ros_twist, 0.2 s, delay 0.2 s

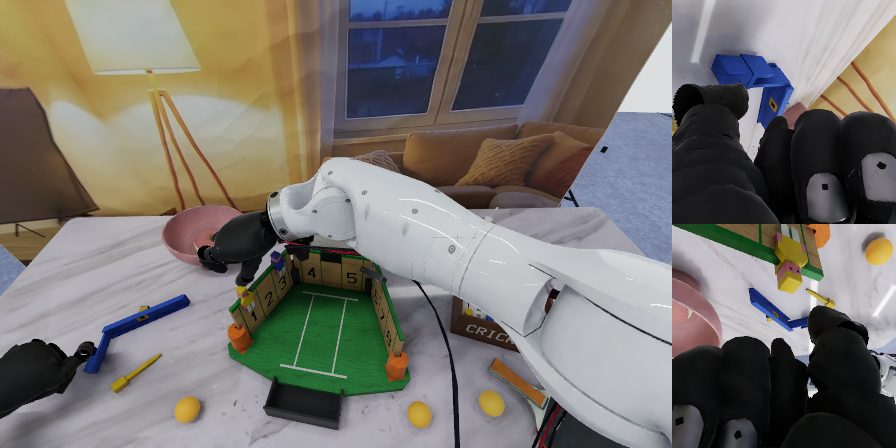R 481 174 198, -29 24 -93, -60 -80 -3, 29, tips -57 -111 190, -46 -149 201, -50 -116 104, -25 -109 113, -14 -106 107. L 393 474 60, 52 -14 -84, 76 -36 54, 28, tips -21 119 208, -9 145 208, -23 116 122, -2 109 119, 11 106 111. Camera 164 -9 619, 72 1 -69, 0 -100 -2

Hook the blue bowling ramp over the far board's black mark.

right_twist: {linear: {x: 0.000, y: 0.000, z: 0.000}, angular: {x: 0.00, y: 0.00, z: 0.00}}
right_gripper: {position: 0.032}
right_thumb: {thumb_x: 0.000, thumb_y: 0.000, thumb_z: 0.000}
right_index: {index_x: 0.000, index_y: 0.000, index_z: 0.000}
right_middle: {middle_x: 0.000, middle_y: 0.000, middle_z: 0.000}
right_ring: {ring_x: 0.000, ring_y: 0.000, ring_z: 0.000}
right_little: {little_x: 0.000, little_y: 0.000, little_z: 0.000}
left_twist: {linear: {x: 0.000, y: -0.001, z: 0.009}, angular: {x: -0.45, y: -0.07, z: 0.54}}
left_gripper: {position: 0.032}
left_thumb: {thumb_x: 0.000, thumb_y: 0.000, thumb_z: 0.000}
left_index: {index_x: 0.000, index_y: 0.000, index_z: 0.000}
left_middle: {middle_x: 0.000, middle_y: 0.000, middle_z: 0.000}
left_ring: {ring_x: 0.000, ring_y: 0.000, ring_z: 0.000}
left_little: {little_x: 0.000, little_y: 0.000, little_z: 0.000}
